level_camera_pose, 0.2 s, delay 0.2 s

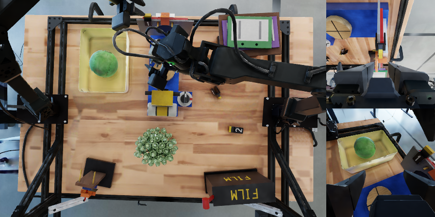R -40 544 184, -66 65 37, 42 -9 90, 66. L -74 520 316, 61 80 -2, 4 0 100, 23. Camera 737, -2 100 3, 100 2 0
R490636296434565537542491590066 L482630329561580498504500600023

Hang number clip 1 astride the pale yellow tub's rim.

L483633329560580498503500600022
